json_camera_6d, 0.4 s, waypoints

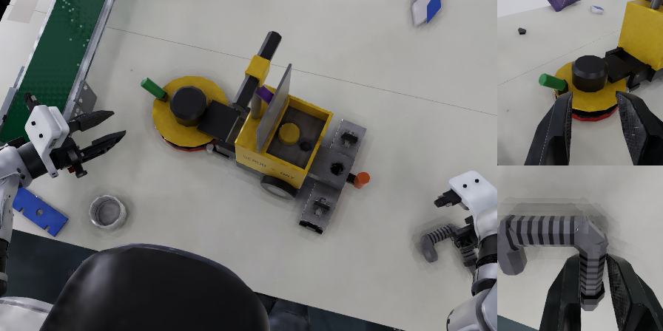R 341 119 733, -2 32 95, 92 -36 14, 18. L -198 -60 678, 80 -44 40, 56 80 -24, 32. Camera 761, 0 -28 -96
{"right": {"position": [0.341, 0.119, 0.733], "rotation": [-0.383, -0.877, 0.290, 0.924, -0.358, 0.138], "gripper": 0.018}, "left": {"position": [-0.198, -0.060, 0.678], "rotation": [0.216, -0.417, -0.883, 0.557, 0.795, -0.240], "gripper": 0.032}}

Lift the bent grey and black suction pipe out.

{"right": {"position": [0.353, 0.123, 0.733], "rotation": [-0.365, -0.882, 0.299, 0.931, -0.349, 0.106], "gripper": 0.005}, "left": {"position": [-0.198, -0.060, 0.679], "rotation": [0.216, -0.418, -0.882, 0.557, 0.795, -0.240], "gripper": 0.033}}
